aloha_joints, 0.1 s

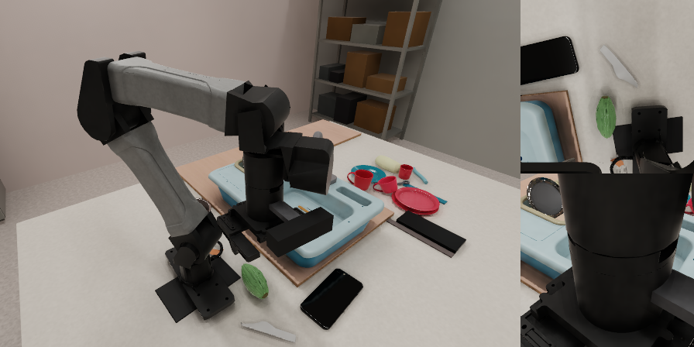R joints -57 62 55 -80 2 36, 82 -91 140, -1 -6 -100, -100 7 1, 74. Camera -133 -405 508, 51 69 -51, 80 -59 0
[-1.003, 1.077, 0.953, -1.402, 0.038, 0.636, 1.00]

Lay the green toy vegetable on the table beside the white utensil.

done
